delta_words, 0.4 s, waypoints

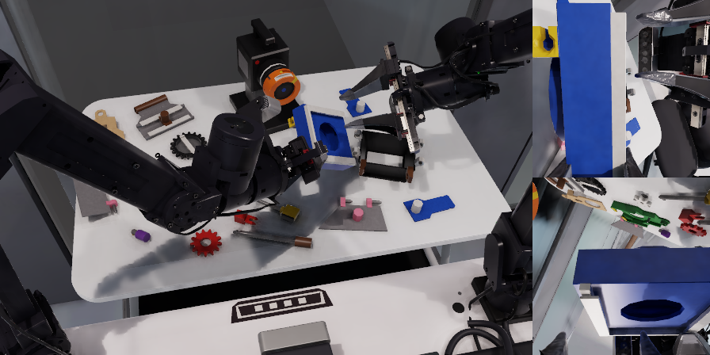R 129 533 593, -95 32 -2, 17 43 -89, 40. L 65 561 512, 66 41 63, 65 -72 -22, 31. Camera 698, 0 76 65, 100 0 0

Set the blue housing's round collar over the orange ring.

R left 39 down 13 away 1 tipaway 0 close 1 L right 0 tipaway 0 close 12
